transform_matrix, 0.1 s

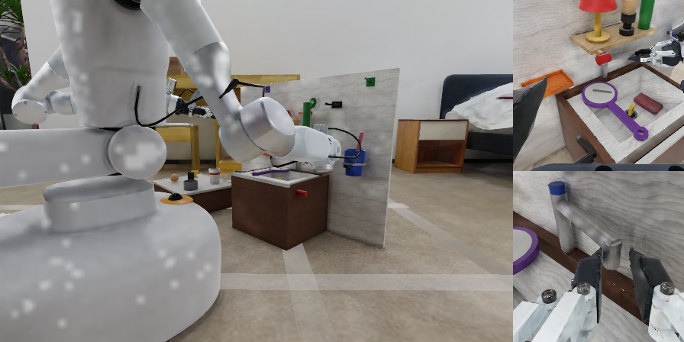R 648 -62 278, 68 69 -26, 71 -70 0, 19. L 404 175 448, 84 -48 -26, -50 -87 0, 95. Camera -212 -768 448, 62 76 -18, 77 -63 0
right matrix: 0.187 0.710 0.679 0.648 0.184 -0.704 0.686 -0.062 0.965 -0.003 -0.262 0.278; gripper: 0.019
left matrix: 0.223 -0.501 0.836 0.404 -0.127 -0.865 -0.485 0.175 0.966 0.002 -0.257 0.448; gripper: 0.095

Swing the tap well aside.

right matrix: 0.183 0.710 0.680 0.647 0.182 -0.705 0.686 -0.062 0.966 -0.002 -0.258 0.279; gripper: 0.018
left matrix: 0.222 -0.500 0.837 0.403 -0.128 -0.866 -0.484 0.175 0.966 0.000 -0.257 0.448
